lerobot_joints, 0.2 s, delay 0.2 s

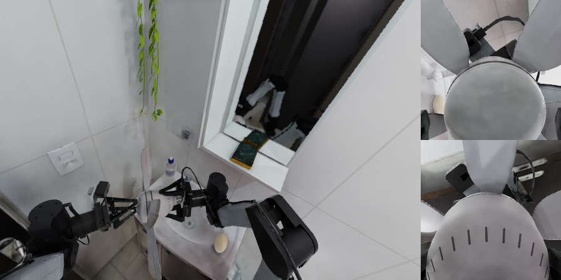R joints 4 101 40 60 -77 105, 340 -40 245, 16 99 -1, -28 4 -96, 87. L joints -2 102 44 55 81 -68, 349 51 251, 12 -99 -1, -31 -4 95, 98. Camera 48 23 763, 67 -42 -61, -39 -90 19
{"right_j1.pos": 4.3, "right_j2.pos": 101.3, "right_j3.pos": 39.7, "right_j4.pos": 59.7, "right_j5.pos": -76.5, "right_j6.pos": 104.7, "right_grip.pos": 89, "left_j1.pos": -2.3, "left_j2.pos": 102.0, "left_j3.pos": 43.6, "left_j4.pos": 54.7, "left_j5.pos": 80.8, "left_j6.pos": -68.3, "left_grip.pos": 100}

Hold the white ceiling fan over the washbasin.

{"right_j1.pos": 4.2, "right_j2.pos": 102.4, "right_j3.pos": 40.4, "right_j4.pos": 59.9, "right_j5.pos": -77.0, "right_j6.pos": 105.5, "right_grip.pos": 76, "left_j1.pos": -1.7, "left_j2.pos": 102.3, "left_j3.pos": 44.0, "left_j4.pos": 54.1, "left_j5.pos": 82.1, "left_j6.pos": -68.3, "left_grip.pos": 100}
